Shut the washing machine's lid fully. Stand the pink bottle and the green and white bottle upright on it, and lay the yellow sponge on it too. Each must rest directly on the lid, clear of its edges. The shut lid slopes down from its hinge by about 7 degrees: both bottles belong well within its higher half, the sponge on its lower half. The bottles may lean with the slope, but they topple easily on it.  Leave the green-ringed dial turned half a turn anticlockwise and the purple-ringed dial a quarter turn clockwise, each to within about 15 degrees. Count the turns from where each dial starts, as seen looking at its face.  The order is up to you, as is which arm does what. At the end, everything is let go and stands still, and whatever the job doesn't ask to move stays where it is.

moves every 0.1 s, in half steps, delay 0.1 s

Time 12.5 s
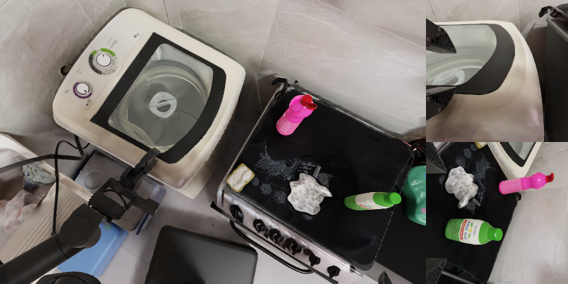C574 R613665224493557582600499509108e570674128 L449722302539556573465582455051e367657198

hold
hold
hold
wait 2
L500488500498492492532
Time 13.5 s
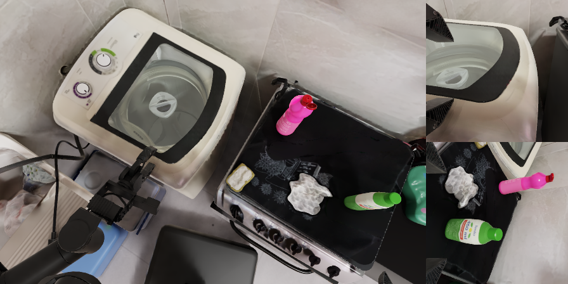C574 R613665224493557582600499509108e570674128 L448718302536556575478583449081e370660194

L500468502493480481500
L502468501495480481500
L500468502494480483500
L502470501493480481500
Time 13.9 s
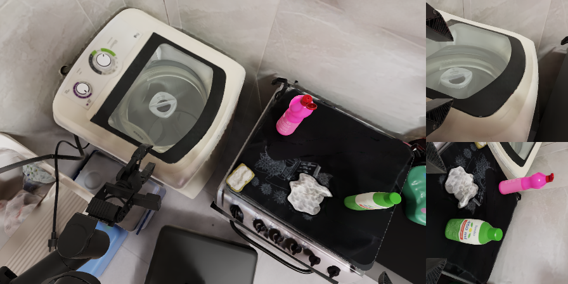C574 R613665224493557582600499509108e570674128 L448712302532555577497582443082e374664189

L504468501495480481500
L504470499493480481500
L504468501493480481500
L505478503497488488500
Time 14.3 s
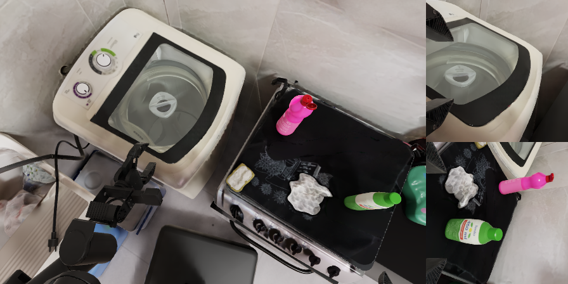C574 R613665224493557582600499509108e570674128 L447707302527555579516578440082e379670186

L505490503
hold
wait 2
L498502507e503504503
L485506522500496502500e507510511
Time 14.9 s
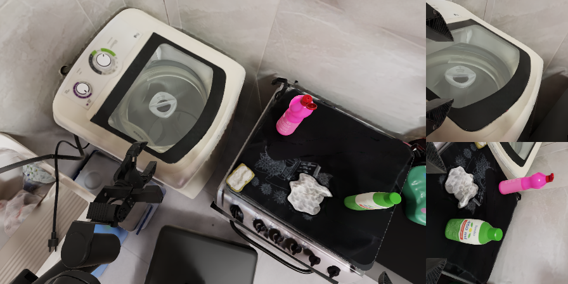C574 R613665224493557582600499509108e570674128 L448705302526555579520577440082e381673186

L466514547501492504500e512520524
L448516575503486505500e519530536
L431514597505482505500e525536550
L417510615505478505500e529538561
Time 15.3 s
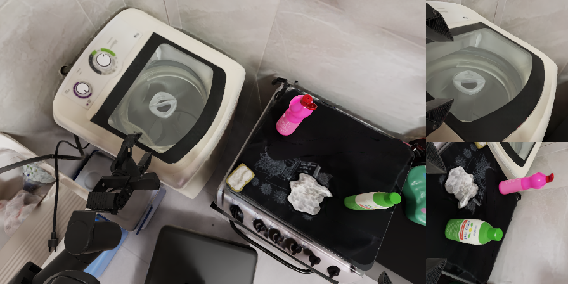C574 R613665224493557582600499509108e570674128 L440708313519555581523578442082e384676191

L402506627505474503500e535540574
L395498635504470499500e540536585
L388492639502468493500e544532596
L388484637501468487500e548524603
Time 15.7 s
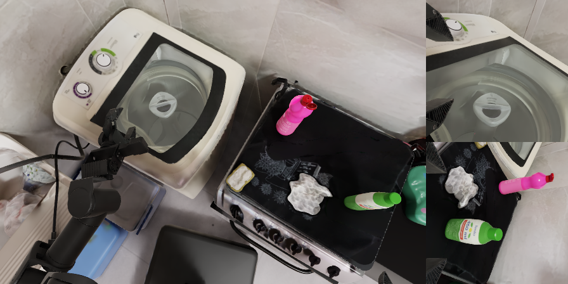C574 R613665224493557582600499509108e570674128 L421710337503553584532579448082e391683206

L390480630500468482500e549514607
L401476623500470475500e550502611
L417476613499472471500e550490611
L435476603498474467500e550480609
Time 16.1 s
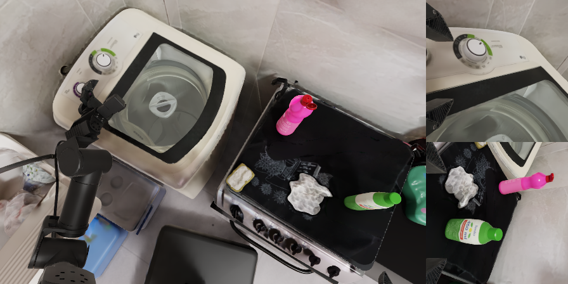C574 R613665224493557582600499509108e570674128 L400708362492555583553573457082e400685226

L459478593497480464500e548470603
L479478583497486464500e544462596
L495478573497490464500e540458585
L511476563498492466500e535456576
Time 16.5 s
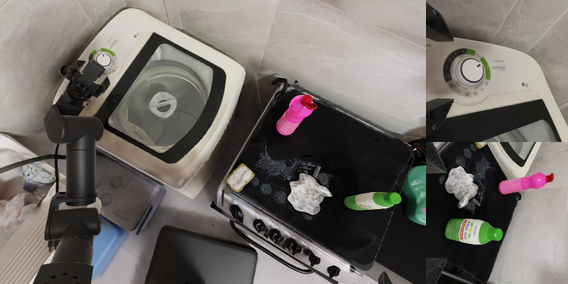C574 R613665224493557582600499509108e570674128 L392704379496559581574556463082e409680246

L522476554499496469500e530458563
L527480543500498473500e525462550
L522486532500500482500e519472534
L517490518500500490500e512482522
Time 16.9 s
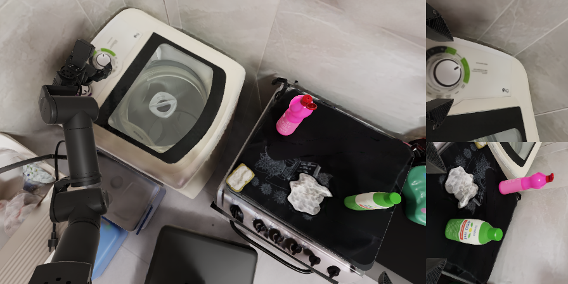C574 R613665224493557582600499509108e570674128 L396701389505560580585540465082e415673257

L506496509e504492509
hold
hold
hold
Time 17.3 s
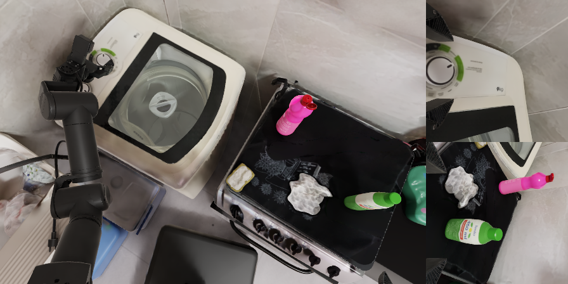C574 R613665224493557582600499509108e570674128 L397700391507560580586537465082e416671259

hold
L499504502e499496502
L494516510e498490507
L486532518e498482515
L481546521498500500500e495474520
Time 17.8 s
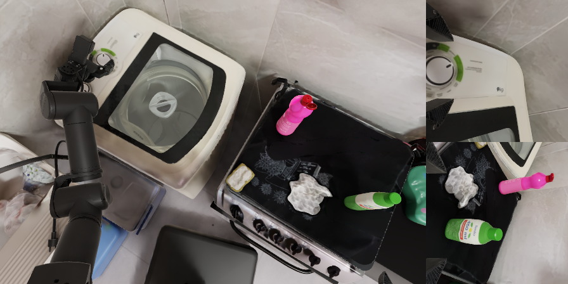C574 R613665224493557582600499509108e570674128 L397702392507560580586537465082e416670260

L481552521e493470522
L483552516e493470522
L491546513e494472518
L492538508e496476516
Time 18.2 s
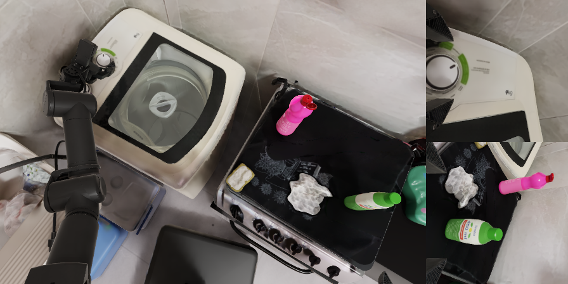C574 R613665224493557582600499509108e570674128 L394712396507560580586537464082e415665264

L493522504e496484509
L496508501e499494502
hold
hold
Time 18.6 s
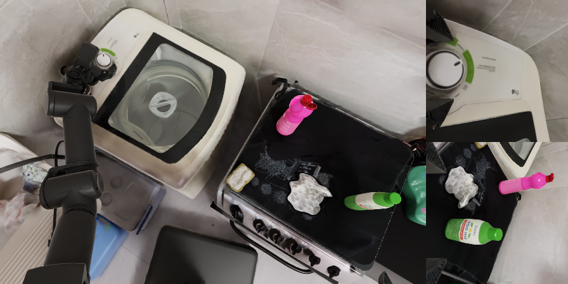C574 R613665224493557582600499509108e570674128 L393716397507560579586537464082e414662266

hold
hold
L498500499502500500475
L498500499502500500475
L498502499500500500480
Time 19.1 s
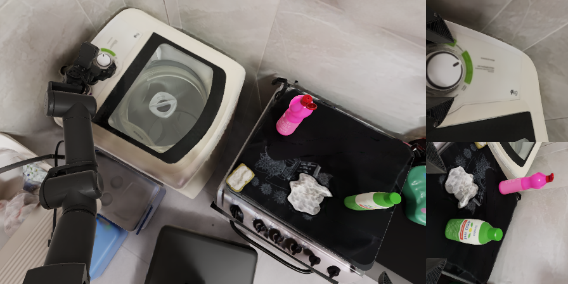C574 R613665224493557582600499509108e570674128 L393716397507560580586537464071e414662266

L500500500500500500492
hold
hold
L500498500503488497500
L498498500507478496500
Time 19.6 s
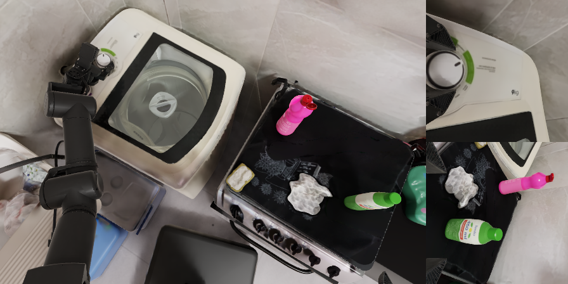C574 R613665224493557582600499509108e570674128 L393716397506560580587537466059e415663265

L499498502511474495500
L498498500511474493500
L498498499509474494500
L498498499509472496500
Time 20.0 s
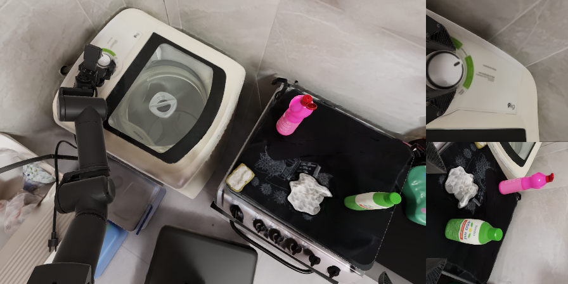C574 R613665224493557582600499509108e570674128 L392716397494555584592535484059e421668263

L498498500511472495500
L498498500511474493500
L498500500509474494500
L498498499509472494500
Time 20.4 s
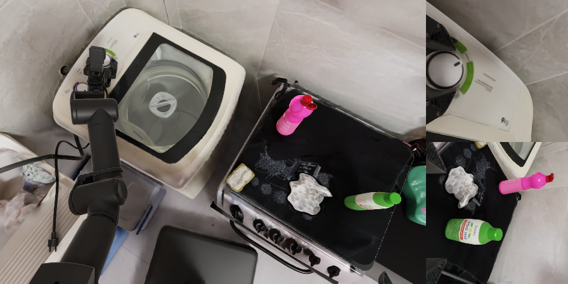C574 R613665224493557582600499509108e570674128 L392716397479549585594532505059e428670262

L498498499509472494500e515498502
L498498500509474494500e509496504
L498498500508476498500
L498500500509474496500
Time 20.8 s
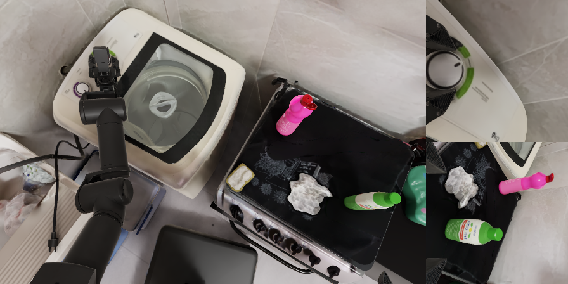C574 R613665224493557582600499509108e570674128 L392716397462544582592527528059e432669264

L498500500509472494500
L498500499509472494500
L498500500505484497500
hold
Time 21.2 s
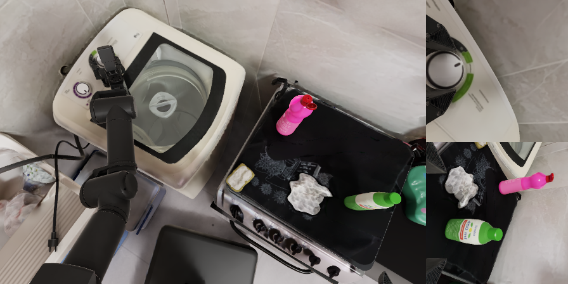C574 R613665224493557582600499509108e570674128 L392716397451541577587523543059e435666266

hold
hold
hold
L498500500500500500521
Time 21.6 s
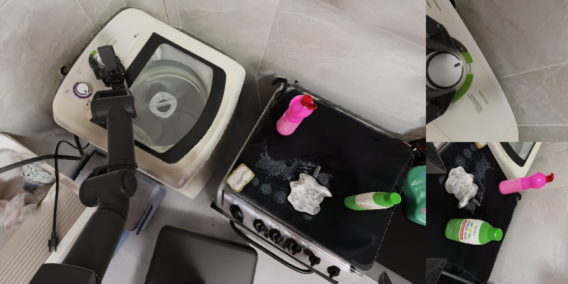C574 R613665224493557582600499509108e570674128 L392716397450541577587522544059e435665267

L498500500500500500521
L502500500500500500517
L504502499500502500506
hold
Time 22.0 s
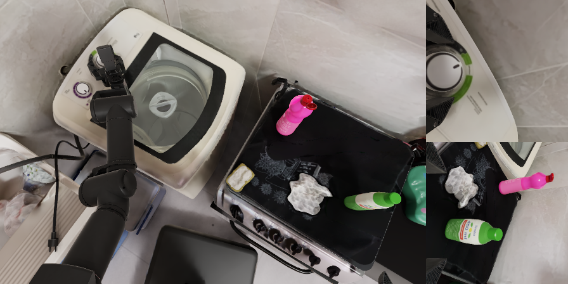C574 R613665224493557582600499509108e570674128 L391715397450540577587522545078e435665267

L501506498
hold
hold
L502502500495514503500
L502502501489530505500
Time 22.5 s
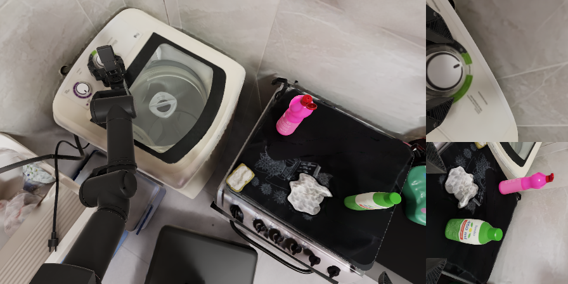C574 R613665224493557582600499509108e570674128 L392716397452541578588523542079e435666266

L493496498487534507500
L489492497490532509500
L494496499490534509500
L494500499488534509500e439506488
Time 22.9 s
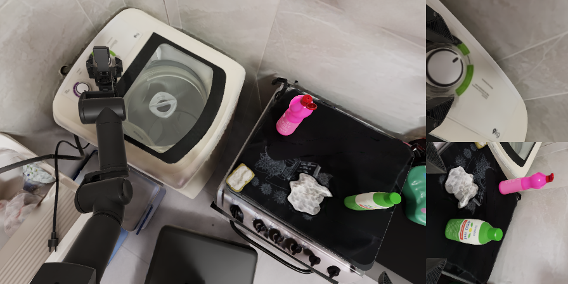C574 R613665224493557582600499509108e570674128 L393716397471547584594528517079e430670263

L489496499488534509500e436498491
L493496498488536511500
L496498499488534509500
L496500499488534509500
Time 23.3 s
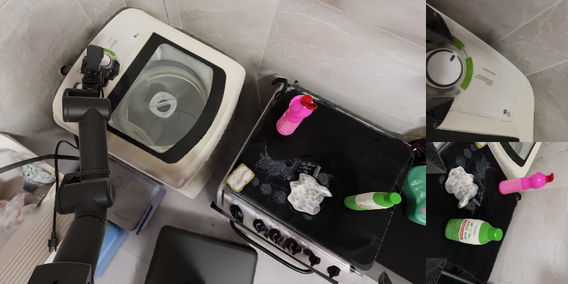C574 R613665224493557582600499509108e570674128 L393716397490553584594533489079e419669262

L494496501490534509500
L494494501490536509500
L492496502493520506500
L490492502
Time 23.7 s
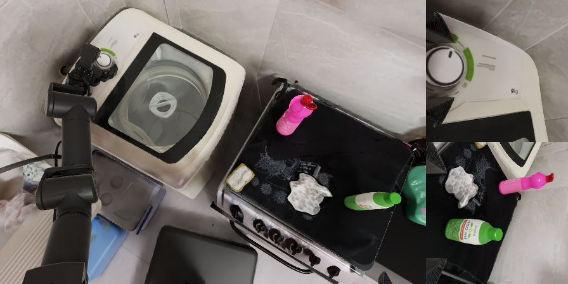C574 R613665224493557582600499509108e570674128 L393717397507560580586536465079e412663264

L500496502
hold
hold
hold
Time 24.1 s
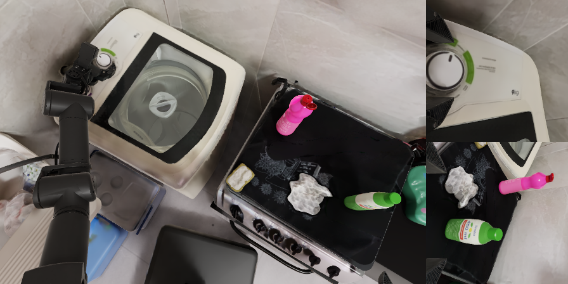C574 R613665224493557582600499509108e570674128 L393716397508560579586537464079e411661265

L500498500500500500478
L500498500500500500478
L500500500500500500483
L500502500500500500493
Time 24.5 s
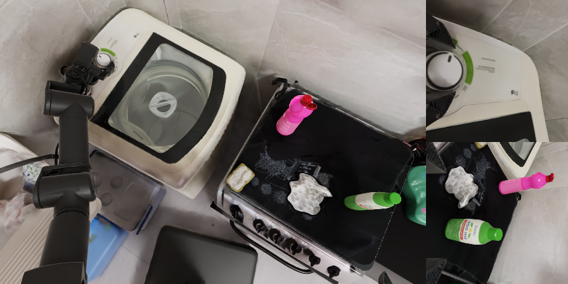C574 R613665224493557582600499509108e570674128 L393716397508560580586537464061e411661265

hold
hold
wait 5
L498498500503488497500
L498498500509478496500
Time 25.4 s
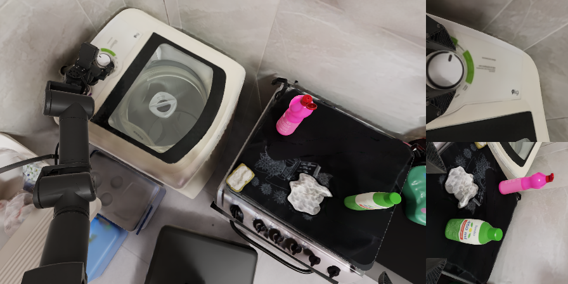C574 R613665224493557582600499509108e570674128 L393716397507560580586536465058e412662265

L498498500511474495500
L498498499509474494500
L498498499509472494500
L498498499511472493500
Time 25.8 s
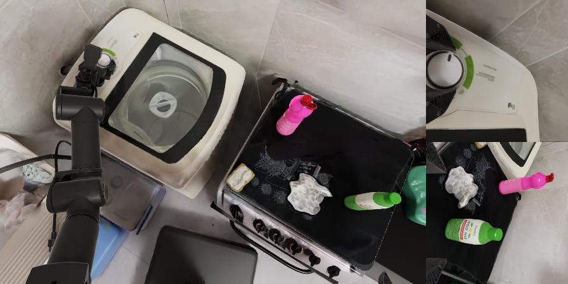C574 R613665224493557582600499509108e570674128 L392716397493555583592535484058e417668262

L498498499511474493500
L498498499509474494500
L498498500509472496500
L498498500509472494500
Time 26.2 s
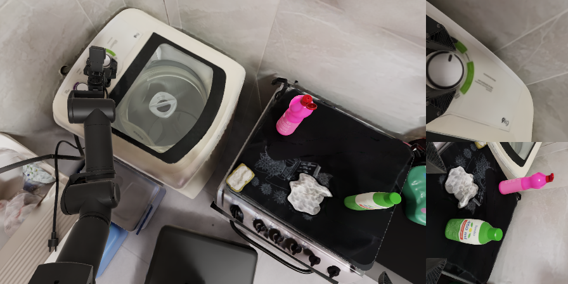C574 R613665224493557582600499509108e570674128 L392716397478549584594533505058e423671261

L498498500511474493500
L498498500511474493500
L498498499511474493500
L498498500509474494500e511486512
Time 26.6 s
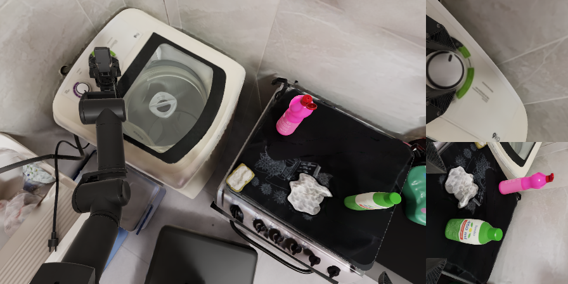C574 R613665224493557582600499509108e570674128 L392716397464544582592528526058e430670263

L498498500509472494500e506478517
L496498501509474496500
L498498500505486497500
hold
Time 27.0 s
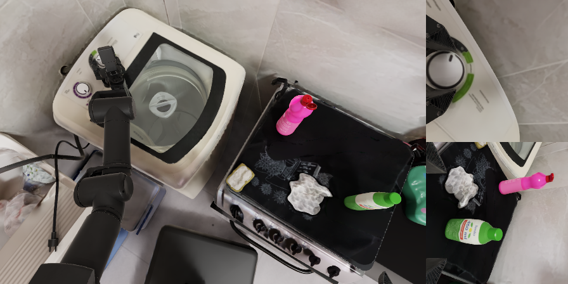C574 R613665224493557582600499509108e570674128 L392716397451540577587523544058e432666266

hold
hold
hold
L498498500500500500521
L498498500500500500521
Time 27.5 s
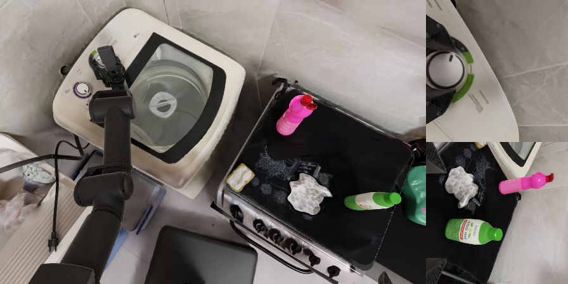C574 R613665224493557582600499509108e570674128 L392716397450541577587522544060e432666266

L500498500500500500517
L500500500500500500507
hold
hold
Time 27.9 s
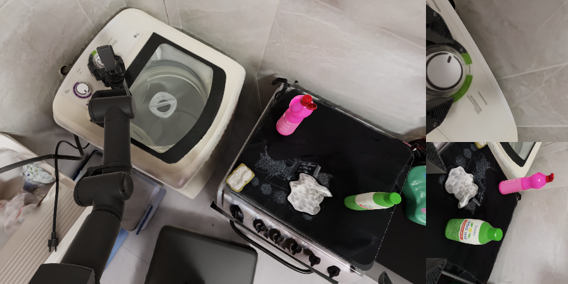C574 R613665224493557582600499509108e570674128 L391715397450541577587522545079e432666266

hold
hold
L502500501495514503500
L502500501489530507500
L493498498488534509500
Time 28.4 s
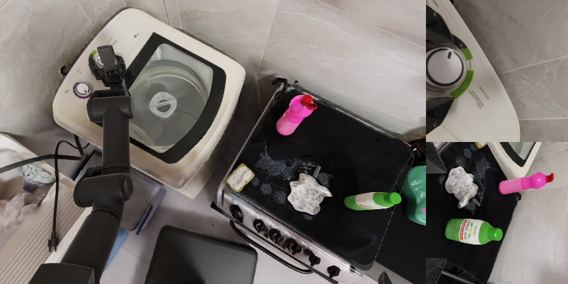C574 R613665224493557582600499509108e570674128 L393716398456542579590523537079e431667265

L493502496488534509500
L497502497488534509500
L497502497488534509500
L498500499488536509500e443492494
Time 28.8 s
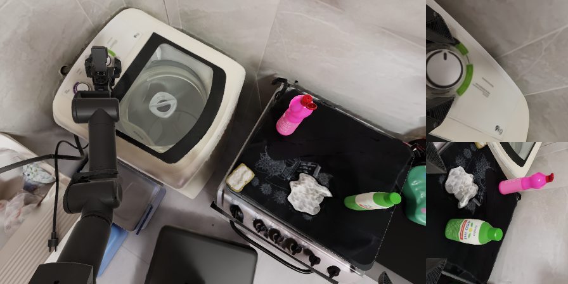C574 R613665224493557582600499509108e570674128 L393716398475548584595530511079e423670262

L497502497488536509500e444484497
L495502497486534510500
L499506496486534510500
L498500500488536509500
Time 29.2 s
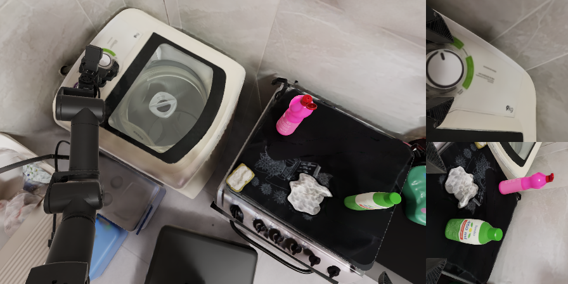C574 R613665224493557582600499509108e570674128 L393716397495555584592534483079e413667261

L498500500487536507500
L496500499493518506500
L494496501
hold
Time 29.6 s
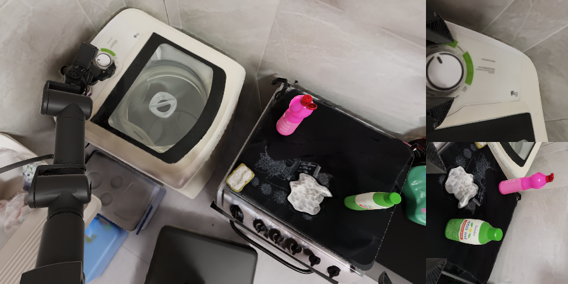C574 R613665224493557582600499509108e570674128 L392716397507560580586537465079e408661264

L502504500
L502504500
hold
hold
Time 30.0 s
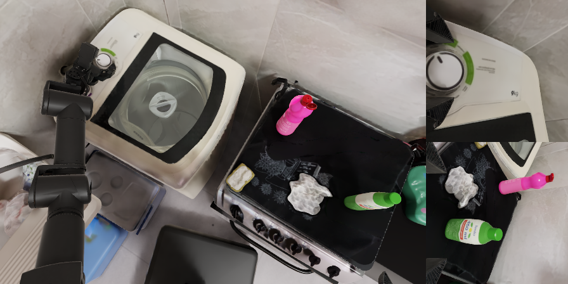C574 R613665224493557582600499509108e570674128 L393716397507560580586537465079e408661264

hold
hold
L500500498500500500478
L501498498500500500478
L500500498498500499482
